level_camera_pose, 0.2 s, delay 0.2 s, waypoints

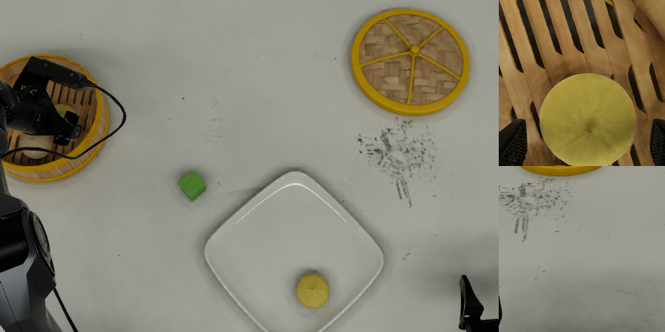R 369 911 160, -7 44 89, 100 0 8, 100. L -327 958 439, 15 95 28, 92 -3 -40, 71. Camera 1013, 0 94 35, 100 0 0
R592728290493544589600500508100 L418739360515595528592497460071

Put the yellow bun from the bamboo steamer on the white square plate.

L419744362515595528592498460071
